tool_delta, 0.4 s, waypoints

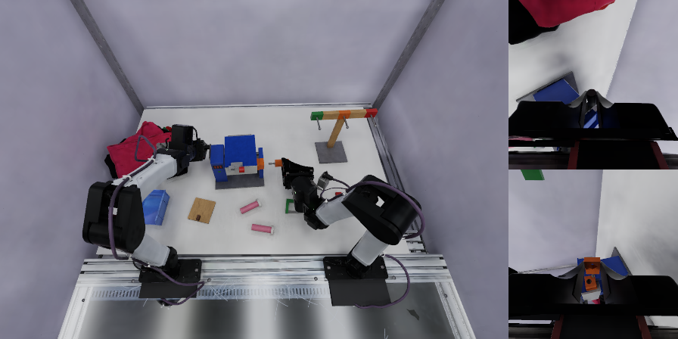R 102 740 463, -3 20 98, 3 98 -20, 30. L -209 733 536, -5 72 69, -5 -69 72, 18. Camera 860, -1 86 51, 100 2 0

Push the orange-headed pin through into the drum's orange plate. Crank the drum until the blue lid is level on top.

R497492503502502504470 L500500499500500499482
